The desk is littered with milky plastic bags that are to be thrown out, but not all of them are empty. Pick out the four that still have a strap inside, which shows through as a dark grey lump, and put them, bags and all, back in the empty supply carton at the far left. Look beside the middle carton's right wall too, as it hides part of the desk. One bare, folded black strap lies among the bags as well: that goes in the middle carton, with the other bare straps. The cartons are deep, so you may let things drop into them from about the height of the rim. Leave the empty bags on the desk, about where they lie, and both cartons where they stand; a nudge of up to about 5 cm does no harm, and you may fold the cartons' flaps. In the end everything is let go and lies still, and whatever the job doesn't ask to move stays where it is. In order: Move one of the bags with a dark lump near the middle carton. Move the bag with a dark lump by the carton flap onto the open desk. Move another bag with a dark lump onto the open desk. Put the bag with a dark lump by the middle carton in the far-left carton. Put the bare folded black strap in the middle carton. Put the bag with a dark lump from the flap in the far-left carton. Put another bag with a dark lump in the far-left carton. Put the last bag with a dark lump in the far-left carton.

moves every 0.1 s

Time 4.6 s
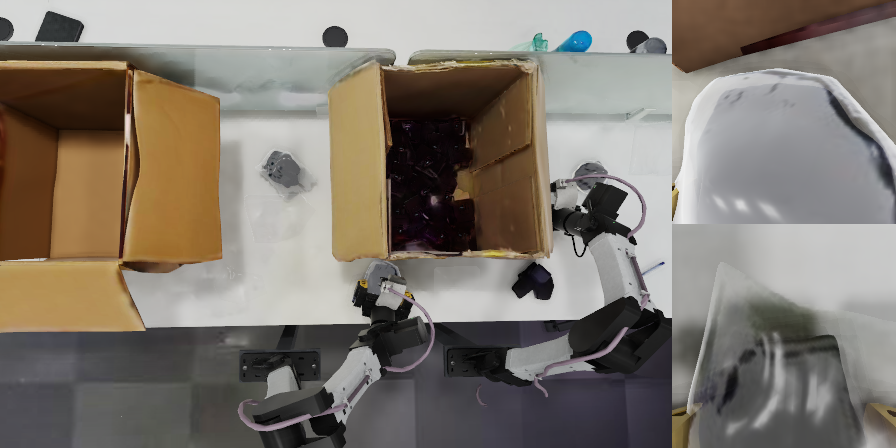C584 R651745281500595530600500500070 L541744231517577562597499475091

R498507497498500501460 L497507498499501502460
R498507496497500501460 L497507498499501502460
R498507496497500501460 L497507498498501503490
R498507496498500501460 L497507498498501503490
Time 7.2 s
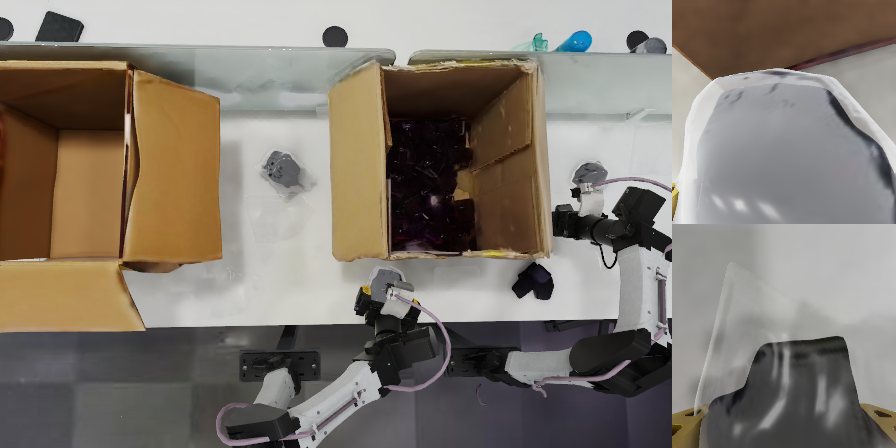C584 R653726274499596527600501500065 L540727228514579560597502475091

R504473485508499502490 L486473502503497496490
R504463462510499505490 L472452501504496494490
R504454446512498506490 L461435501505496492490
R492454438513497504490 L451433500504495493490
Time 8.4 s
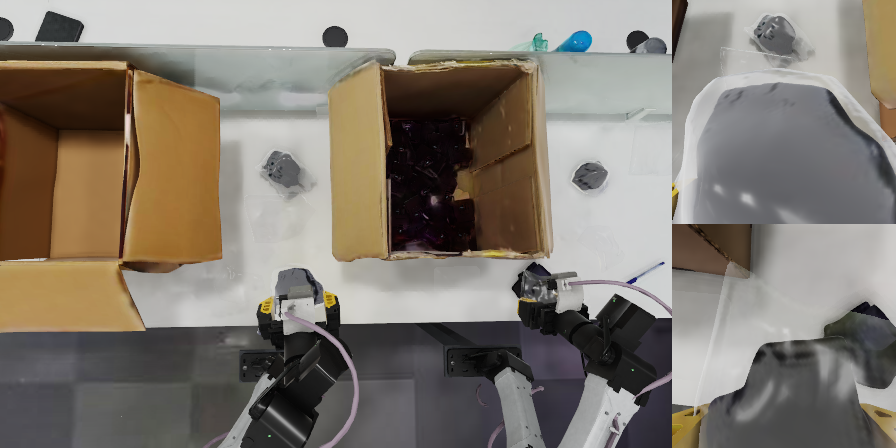C584 R621708225493592538599502514065 L486679234490571570599502512091

R443501486499492500490 L447457528505488509490
R448502491498493502490 L446455527506489509490
R451503494498495503490 L445452527507489508490
R451502498497496503490 L444452528507490508490
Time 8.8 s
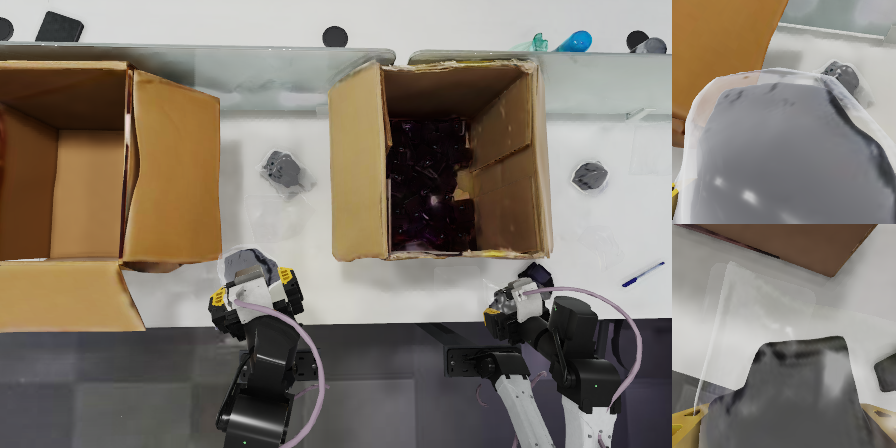C584 R601708222485593534594503534065 L466664244470565570594507534091

R449500502496496502490 L443453528507490507490
R445500505497496502490 L442453529507492507490
R442498506499497501490 L441455530507493506490
R436495507502499502490 L439453529509494506490
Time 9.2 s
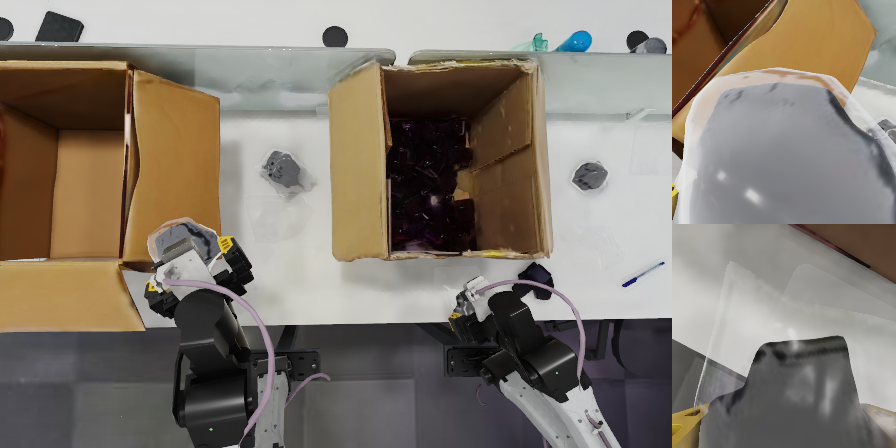C584 R581712221481596523587506549065 L444650254453557568585509551091

R432495507503500502490 L438455529510495506490
R427497506504501501490 L435461530510496506490
R424499506504502500490 L433466530510497505490
R422501507505504500490 L430479531508497504490
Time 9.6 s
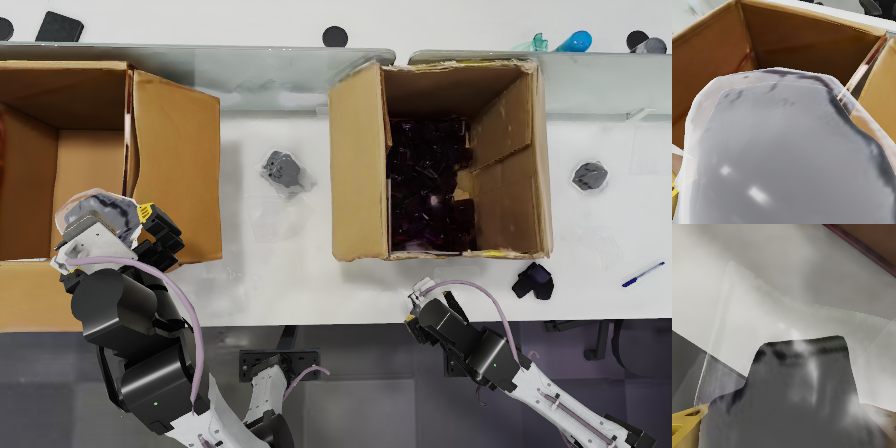C584 R556716220482596520582503557065 L418638264442546567578507563091

R422504509506506501490 L428488532508498503490
R423509511506507502490 L429506533506499501490
R424513513506507502490 L429518533505499499490
R430521516505508502490 L434539532502500497490
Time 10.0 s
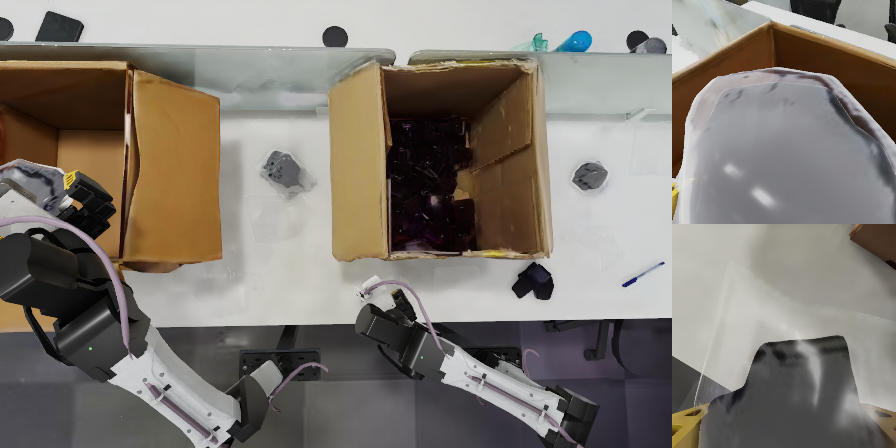C584 R531724222485596522583500556065 L392642276437542565573502569091

R434527518504508503490 L437553531500500495490
R460536516502507502490 L449553525500501496490
R483543513500506501490 L458552521500501496490
R497533509501504500490 L472539513499502497490
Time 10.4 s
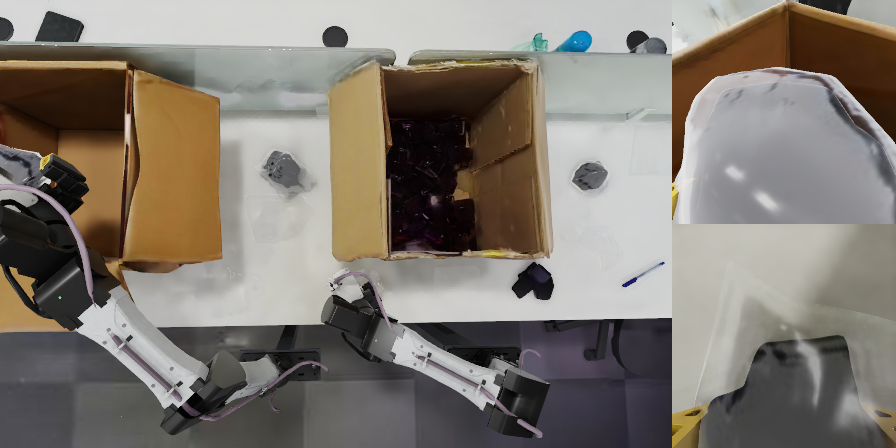C584 R518738225486596523585500552065 L375657285437543564571500570091

R502526506501503499490 L481528507499502498490
R502515505 L491517504
R500508505502503500490 L497510502
R501504505502502500490 L499509501
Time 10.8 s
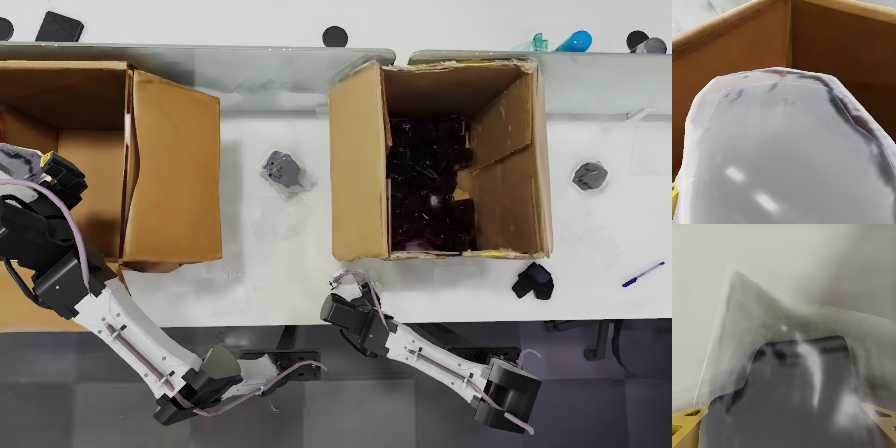C584 R518743225487597523585499552065 L372661286437543564571500570091

R501502505502502500490 L499508500
R501501504 L499508500
R501501505502502500490 L499507500
R501501505502502500490 L499506500
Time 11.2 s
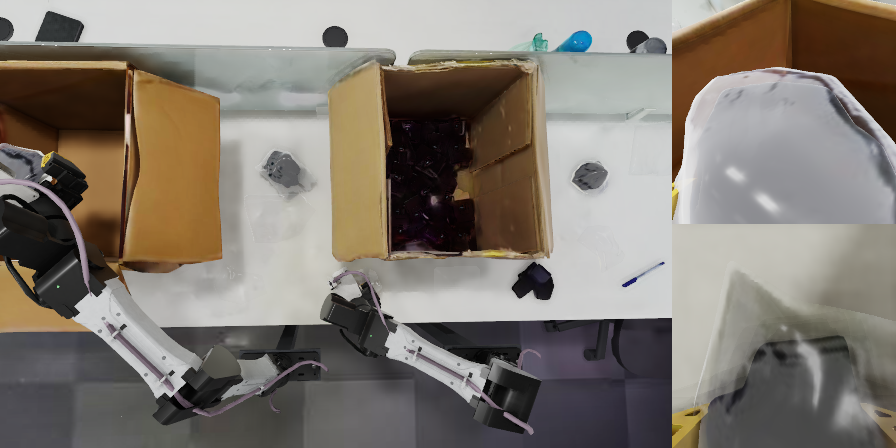C584 R518743225487597523585499552065 L372662286437544564571500570091

R501501505502502500490 L499505500
R501501505502502500490 L499506500
R501501505502502500490 L499506500
R501501504 L499506500
R501500503 L499506500
R501500502 L499506500
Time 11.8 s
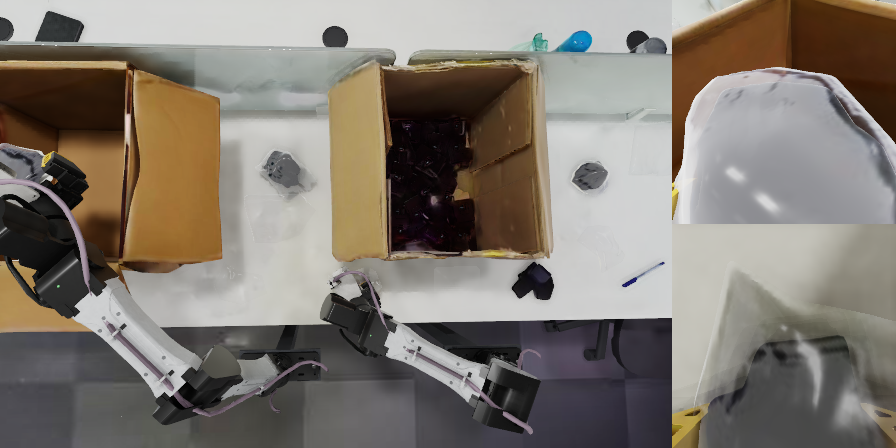C584 R518744226487596524586498552065 L372663286437544564572500570091

R501500502 L499504500
L499502499
R500499502 L498500498
R500499502 L498500498
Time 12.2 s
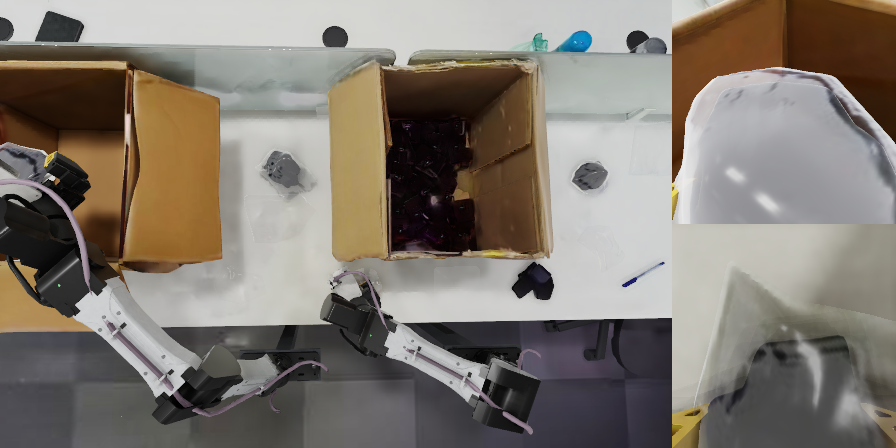C584 R518744226488596524586498551065 L373663287438544565572499569091

R500499502 L498500498
R500499502 L497500498
R500499502 L498500498
R500499502 L498500498
L498500498
L497500498
L498500498
L498500498
L498500498
R499499500500500501530 L498500498499500500514
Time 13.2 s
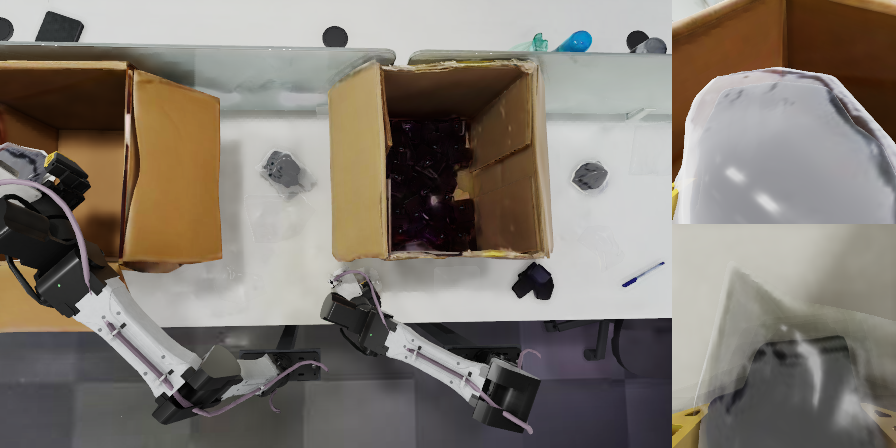C584 R518744226488596524586498551065 L373663287439544565572499569091

R499500500500500500530 L498500498
R500500500500500500524 L498500498
L498499498
L498499498
L498499498
L498499498
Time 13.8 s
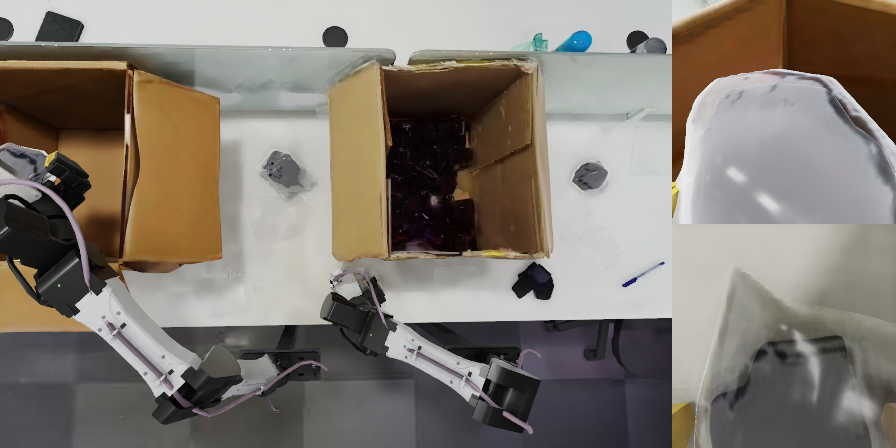C584 R518744226487596525586498551093 L373664287439545565572499569093

L498499498
R495478498502500504500 L508475493502499502500
R490457497503500507500 L519452487505498504500
R501436490503500508500 L538439480506497503500
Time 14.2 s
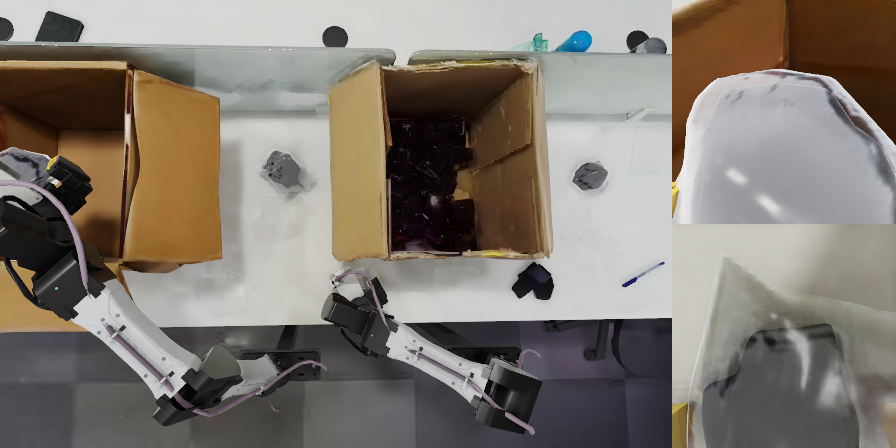C584 R520741226489596524587497550093 L374664284440549563572499569093

R507418485503500510500 L555431472506496502500
R531424486502501510500 L571436467503496501500
R552441487500501508500 L577446465501496501500
R570461488498502505500 L577461462498495501500
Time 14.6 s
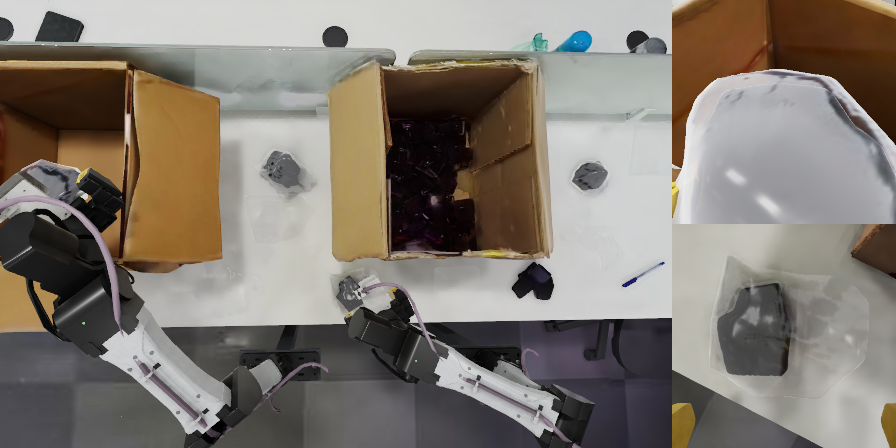C584 R533720222483595527588502547093 L397651276442554561572499569093

R577473491498504504500 L574476461496495501500
R574478493499504505500 L571493461493496501500
R574480493500504506500 L568503461491496501500
R574484494501505506500 L565513460491497499500
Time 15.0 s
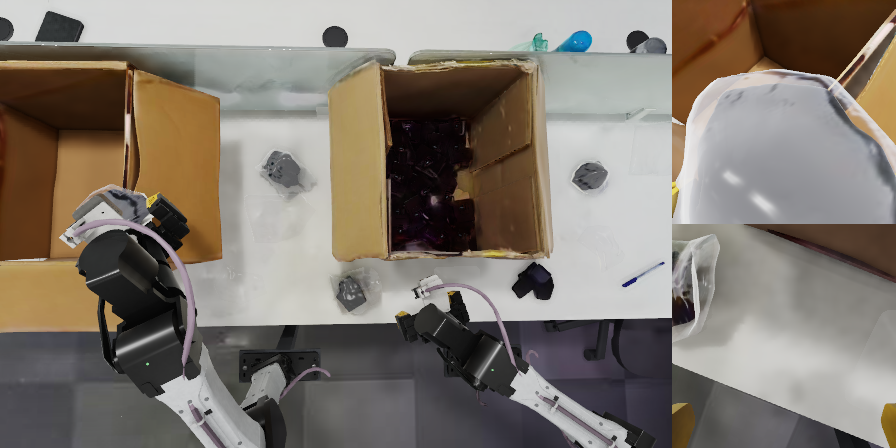C584 R561713222483594529593506535093 L424651265446562556575506566093

R573487494501506505500 L561518461492497499500
R568490495502507504500 L557525461493498497500
R563492495503507503500 L555530462494498496500
R557494496503507501500 L554534463495499495500
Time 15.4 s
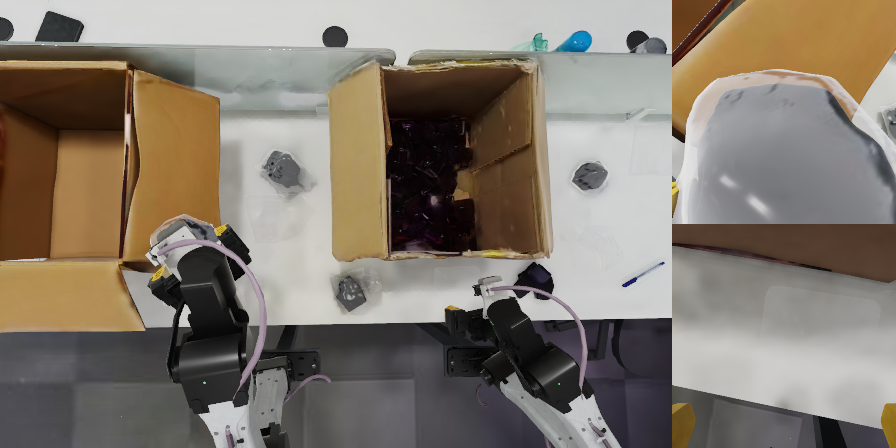C584 R588709223488593536599507515093 L447662254453573550580511559093

R553494496503507500500 L553536465496499494500
R549490501505507499500 L551537466496500493500
R547485504507507498500 L550538467496500492500
R548489508505507499500 L553540467496501490500
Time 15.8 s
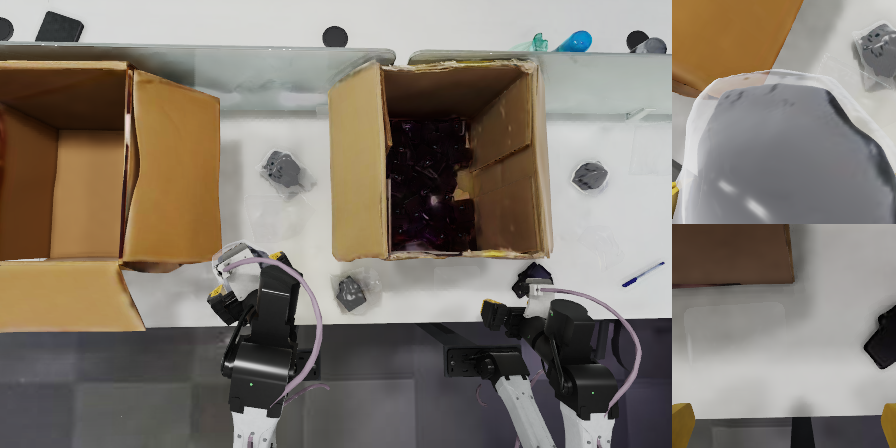C584 R609707225499591541600505493093 L467676243464582545586510550093

R550492513502506499500 L555542467495501489500
R555491521503505500500 L555543468495501489500
R559489528505503500500 L554543468495500488500
R562489535506501500500 L555548468493499490500
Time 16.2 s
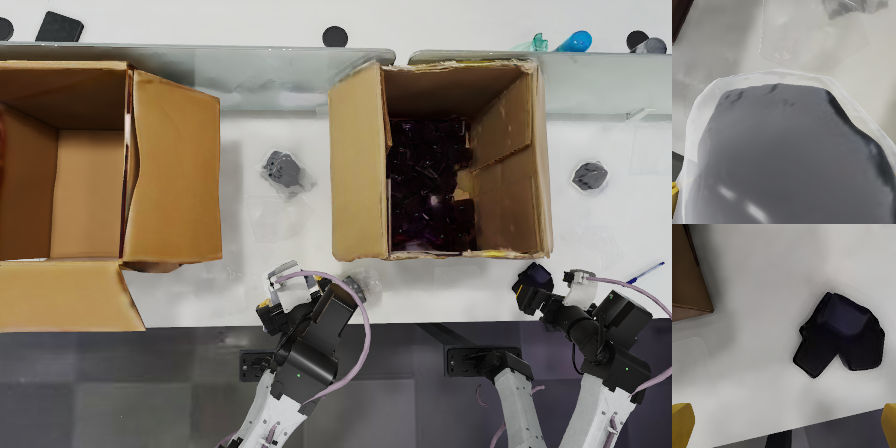C584 R628708229507592539597503475093 L485689235475588539590507542093

R563490540506499501500 L556551469492498492500
R560493548506498502500 L557552471492498492500
R557494553507499502500 L557554470492497493500
R550496562505500500500 L553555472493497493500
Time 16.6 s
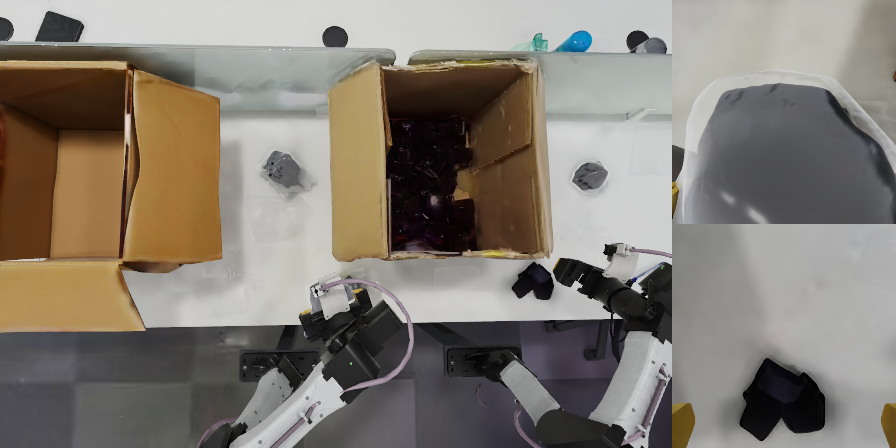C584 R654710245508592539595505469093 L508708225486594531593503536093

R545498568503502498500 L549557475493496494500
R540500573504504497500 L530555486494495497500
R536501576504507496500 L514552496495495499500
R533504577504509496500 L499538502498496501500
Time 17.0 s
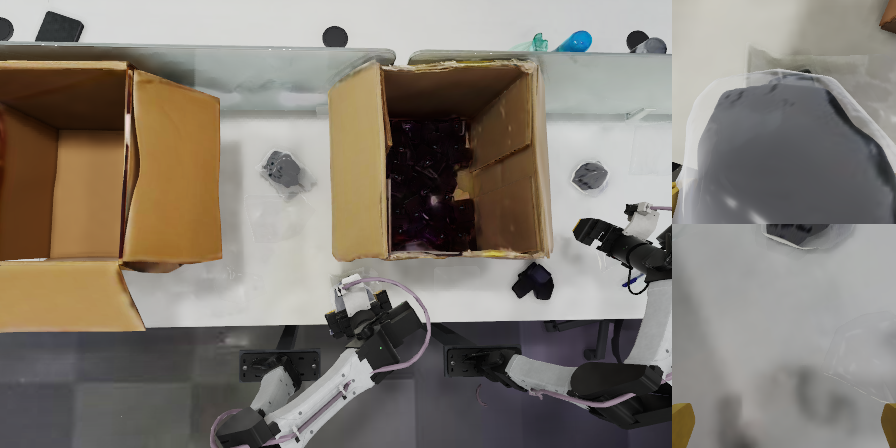C584 R669714268512591539593503464093 L520726222491596525593499537093

R532506578504511496500 L492526503500498503500
R530512576504511496500 L491513501501498503500
R529516574505511495500 L494507498501499503500
R523521562505509496500 L495504498
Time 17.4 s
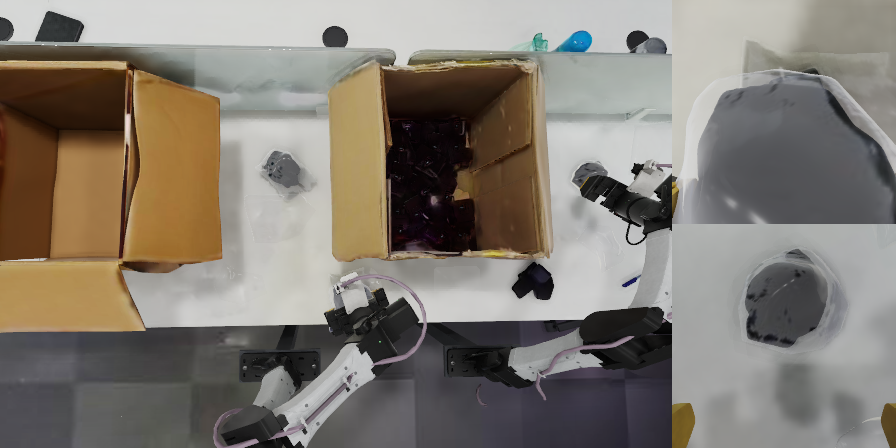C584 R680722292521590539589500454093 L520730222490597524592500538093

R518525551504507497500 L495504498
R511520533504504499500 L495504499
R507514523504501500500 L495504499
R499508511502499501500 L495503499
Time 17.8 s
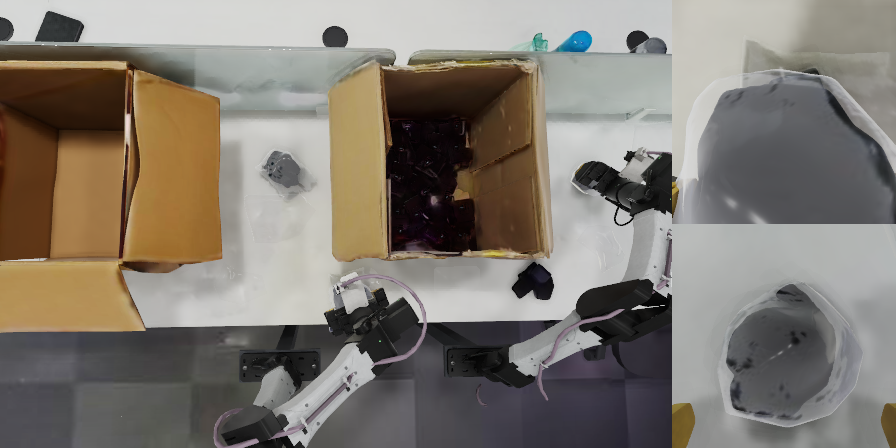C584 R685732300523589538586499449093 L520730222490597524592500538093

R496506505500499501500 L495503498
R494503505 L496503498
R494502505 L495503499
R494502505 L495503499
R495502505 L495503499
R494502505 L496503498
R494502505 L495503498
R494502505 L495503499
R494502505 L495503499
R494502505 L495503499
R496502504 L495503499
R496502504 L495503498
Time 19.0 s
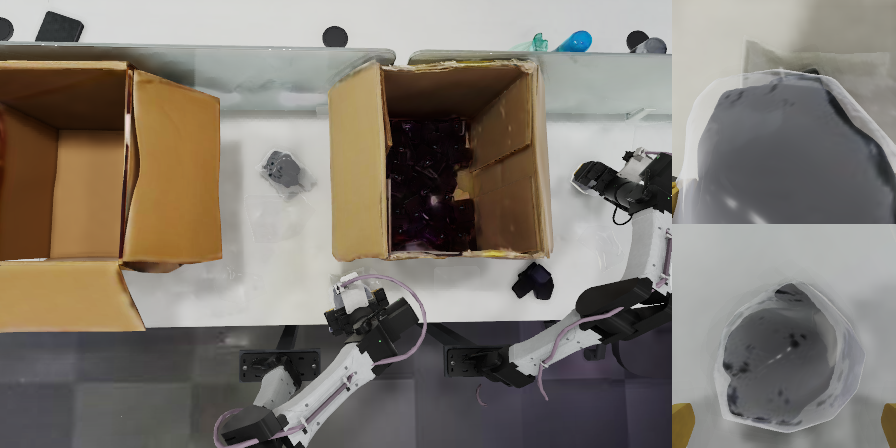C584 R685733300523590538586499449093 L520730222490597524592500538093

R496500504 L496503498
R496499504 L496503499
R496498504 L495503499
R496498504 L495503499
R496498504 L495503499
R496498504 L495503498
R496498504 L496503498
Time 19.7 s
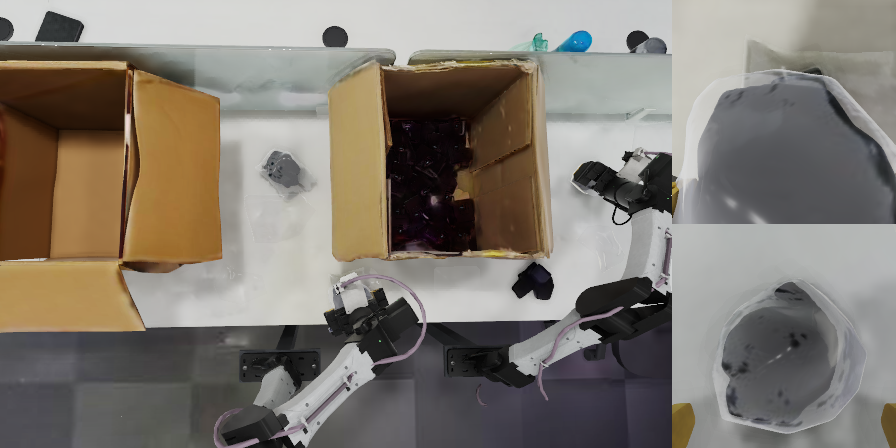C584 R685733300523590538586499449093 L519730222489597524592501538093

R496498504 L496502500
R496498504 L496502500
R496498504 L496502500
R496498504 L496502500
R496498504 L496501501
R497498504 L497501501
R498498503 L497501501
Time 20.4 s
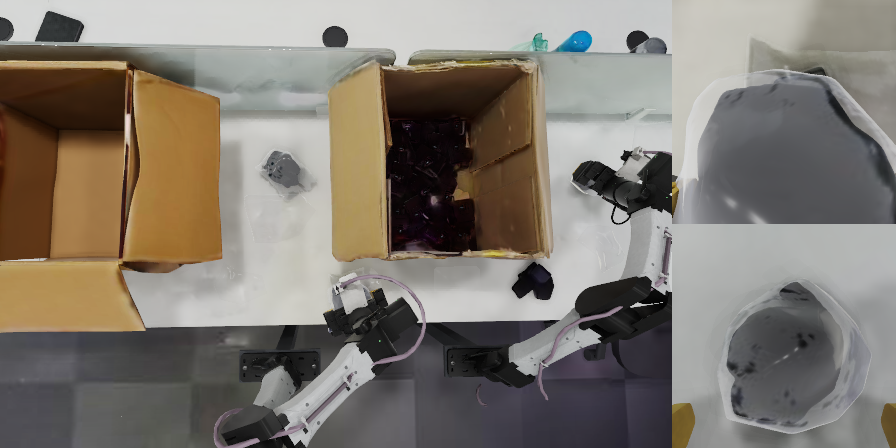C584 R684733300523590538586499450093 L519731222489597523592501539093

R499498502 L497501501
R500498502 L497501501
R500498502 L498500501
R500498502 L498500501
R500498502 L498500501
R500498502 L498500501
R500498502
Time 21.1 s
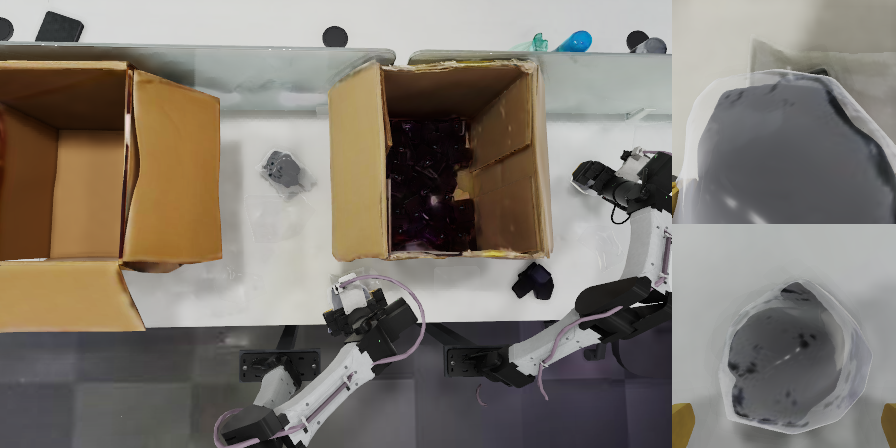C584 R684733300523590538586499450093 L519731222488596524592502539093

R500498502
hold
hold
hold
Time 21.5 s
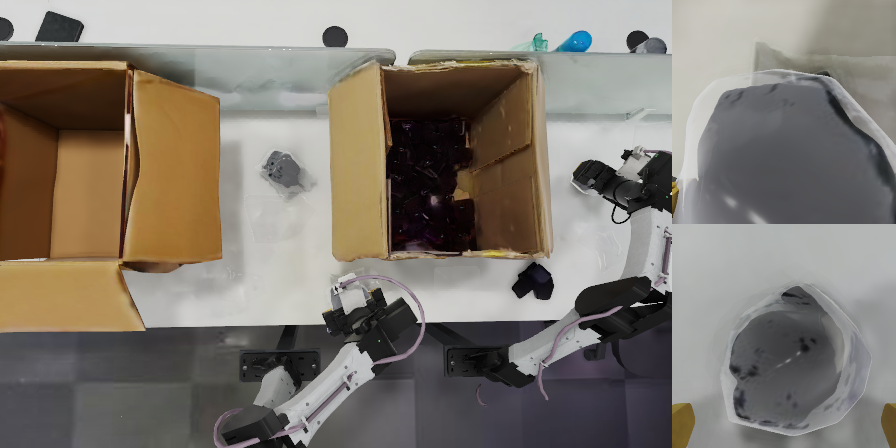C584 R684733301523589538586499450093 L518731222487596524592502539093

hold
hold
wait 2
R499509501 L502482505502500496500
R499518502 L503465511504500493500
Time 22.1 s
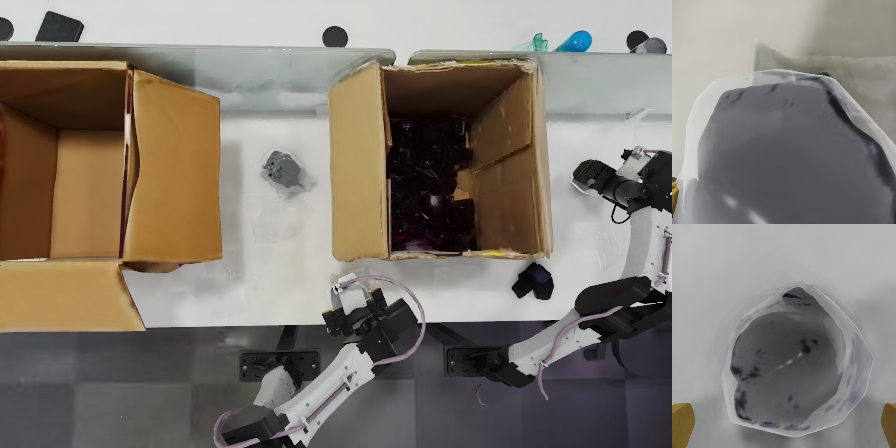C584 R685733302523589540586499450093 L518730222487596525592502539093

R504523510502500499500 L489447508504498490500
R507529513501500499500 L475436505503496487500
R506531510 L459444505498495486500
R507525509 L455456508493495485500
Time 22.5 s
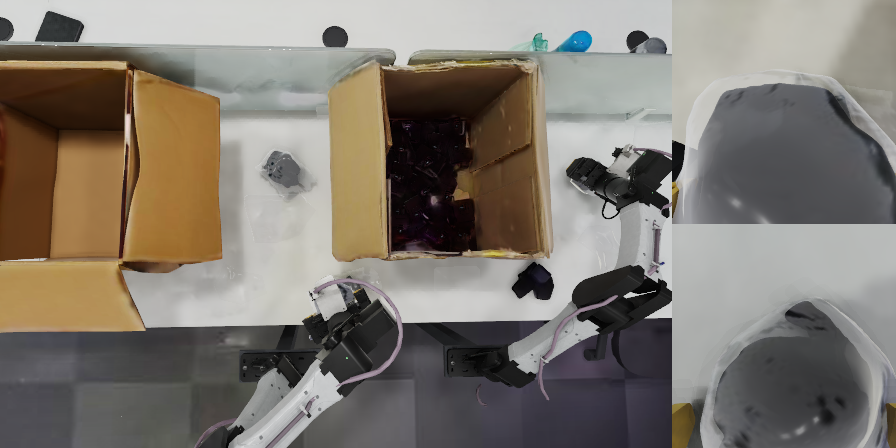C584 R686743305523589540587500450093 L505714223493596525587494549093

R506510508 L457476512486497487500
R506501507 L462490513482500488500
R502505500500500500482 L467498519480503486500
R499512494498500501482 L469500525479505483500
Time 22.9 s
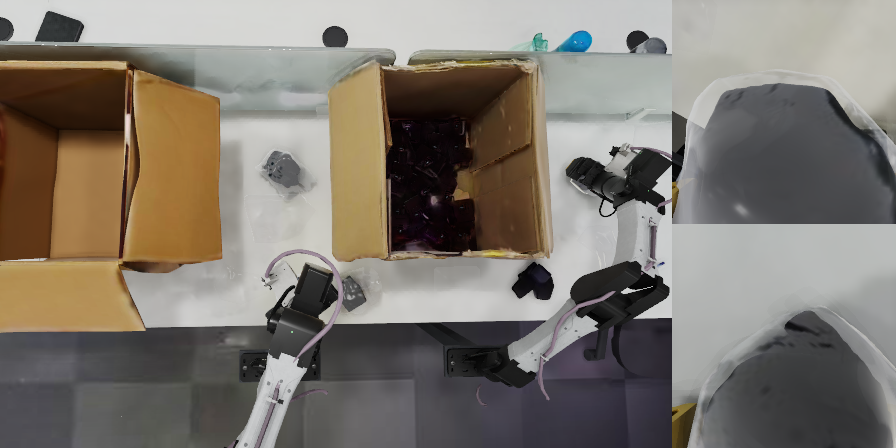C584 R687744306524588540587500450080 L487712228498600504579498562093

R499511494498500501460 L478504537480507480500
R499510494498500501460 L487508547481509479500
R499510494498500501460 L500514553482512479500
R499510494498500501460 L507518556484512481500
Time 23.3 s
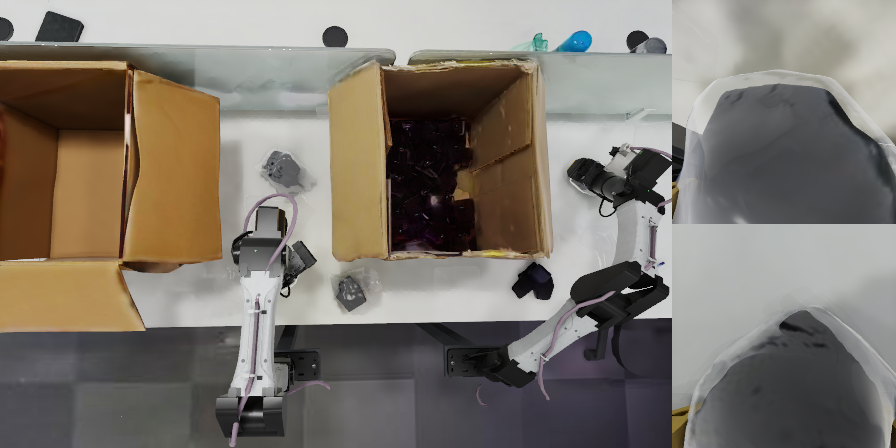C584 R687745306524588540587500450075 L480718242512597477581504559093

R499510494498500501460 L515523550489512484500
R499510494 L519528544493511487500
R498510494 L509528524496507491500
R498510494 L498527509497503495500
